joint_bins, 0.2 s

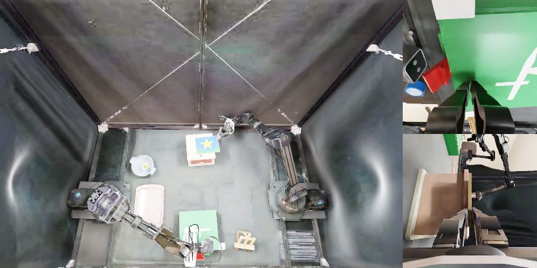R joints -65 50 -13 80 104 -39, 314 -93 114, -67 74 0, 0 0 100, 6. L joints -28 22 4 15 45 -40, -215 12 79, 0 -42 -91, 100 2 -1, 0. Camera -204 20 1248, 43 -2 -90, 0 -100 2

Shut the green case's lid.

128 128 128 128 128 128 0 128 129 129 129 126 127 0
